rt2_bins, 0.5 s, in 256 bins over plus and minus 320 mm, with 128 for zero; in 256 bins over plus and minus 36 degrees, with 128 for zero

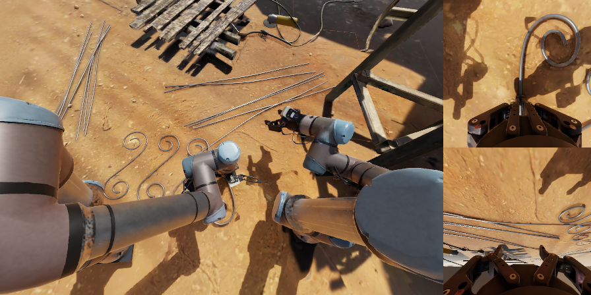R 483 -302 161, 64 45 -62, -58 82 -1, 87. L 250 -63 11, -1 0 -100, -31 95 0, 8. Camera 81 -12 788, 38 -6 -92, -7 -100 3

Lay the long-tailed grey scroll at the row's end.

0 128 128 128 128 128 128 0 128 128 128 128 128 128 167
